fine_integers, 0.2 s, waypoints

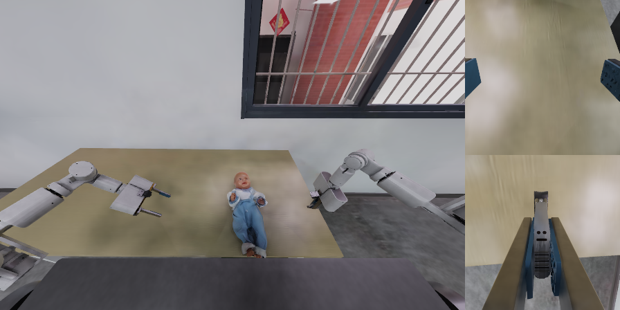R 419 -428 89, 1 8 -100, 100 -8 0, 8. L 397 346 142, -3 -76 -65, -100 4 0, 94. Base. Camera 56 -1 739, 77 1 -64, 0 -100 -1
41943,-42799,8874,-22714,-20903,-978,822,39721,34612,14183,16710,-17340,7734,9400,0,0,0

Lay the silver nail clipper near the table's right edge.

41945,-42806,8875,-22740,-20898,-984,0,39721,34618,14181,16716,-17347,7723,9400,963,51,0
